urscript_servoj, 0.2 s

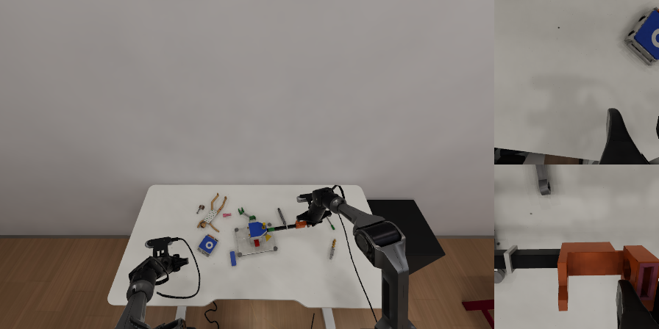R joints 16 124 -87 1 54 5, 405 -182 122, 0 2 -100, 17 -99 -1, 14. L joints 23 67 -23 -22 27 30, 221 361 185, 41 0 -91, 15 -99 7, 30. Camera -49 76 1019, 67 2 -75, 1 -100 -2
servoj([0.2844, 2.1605, -1.5209, 0.0136, 0.9397, 0.0921]) # right
rq_move(220) # right
servoj([0.3950, 1.1689, -0.3984, -0.3801, 0.4641, 0.5210]) # left
rq_move(179) # left

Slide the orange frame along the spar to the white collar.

servoj([0.2926, 2.1610, -1.5220, 0.0100, 0.9410, 0.1036]) # right
rq_move(255) # right
rq_move(178) # left
